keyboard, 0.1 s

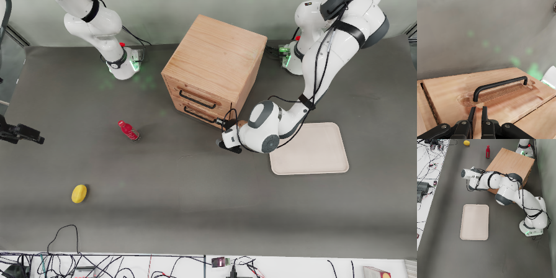R 16 898 411, -47 69 56, -78 -61 10, 12. Camera 1046, -4 94 34, 100 4 0

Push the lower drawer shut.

> d1 w3
